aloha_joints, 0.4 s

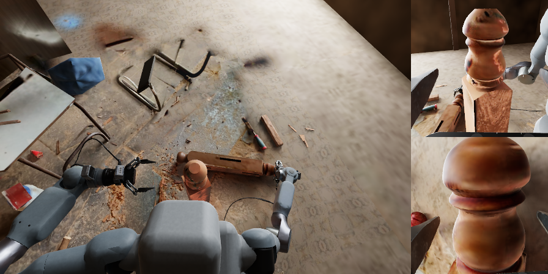R joints -53 63 44 61 109 -17 53, 488 -535 71, 41 -6 -91, -90 12 -41, 101. L joints 18 21 30 -124 -94 -21 69, 262 145 681, 7 -100 -2, -100 -7 -1, 101. Camera 17 -46 1462, 47 0 -88, 0 -100 1
[0.322, 0.364, 0.523, -2.161, -1.632, -0.362, 1.198, 1.00, -0.920, 1.100, 0.774, 1.065, 1.908, -0.293, 0.921, 1.00]

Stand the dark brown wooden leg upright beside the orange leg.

[0.322, 0.365, 0.524, -2.161, -1.632, -0.362, 1.198, 1.00, -0.854, 1.104, 0.736, 0.932, 1.875, -0.304, 0.844, 1.00]
